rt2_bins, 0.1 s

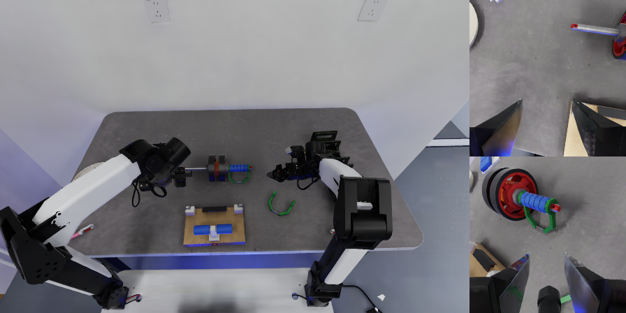R 377 -200 112, 35 70 -62, 47 -71 -53, 34. L 282 163 205, 40 19 -90, 20 -97 -12, 53. Camera -126 -53 815, 64 -1 -76, -1 -100 0

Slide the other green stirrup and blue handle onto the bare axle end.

0 126 127 127 128 133 122 158 126 134 130 132 132 123 100
